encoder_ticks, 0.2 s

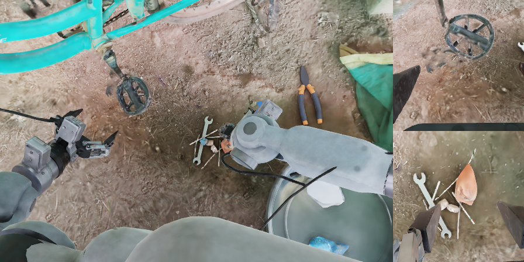R joints -5 71 -80 88 145 14 52, 366 22 97, 17 12 -98, -30 -94 -17, 65. L joints 118 -61 -50 -113 -24 9 17, 290 345 222, 77 -20 -61, -25 -97 0, 101. Camera 100 46 1192, 23 7 -97, 29 -96 0
1995,2850,1142,3052,3695,2207,2642,65,3394,1352,1485,759,1770,2153,2247,101

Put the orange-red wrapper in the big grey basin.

1983,2861,1139,3024,3693,2201,2626,65,3394,1352,1485,759,1770,2153,2247,101
